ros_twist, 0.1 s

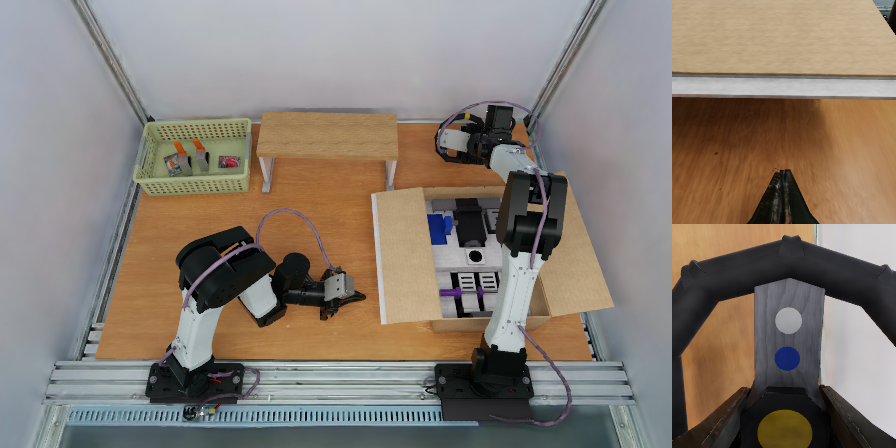R 617 -337 73, 73 15 -66, 68 -10 73, 36. L 177 -49 39, 2 -96 -28, -100 -2 1, 0. Camera -167 3 961, 50 0 -86, 0 -100 0

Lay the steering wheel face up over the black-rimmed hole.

right_twist: {linear: {x: -0.054, y: 0.001, z: 0.146}, angular: {x: 0.05, y: -0.04, z: -0.05}}
right_gripper: {position: 0.020}
left_twist: {linear: {x: 0.000, y: 0.000, z: 0.000}, angular: {x: 0.00, y: 0.00, z: 0.00}}
left_gripper: {position: 0.000}
